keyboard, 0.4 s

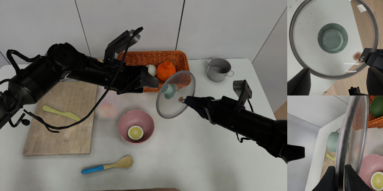R 129 472 294, -70 34 63, 56 81 18, 9. L 7 441 322, 79 60 17, 62 -74 -28, 55. Camera 750, 0 84 55, 100 0 0

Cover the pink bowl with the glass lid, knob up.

R> f2 l1 x9
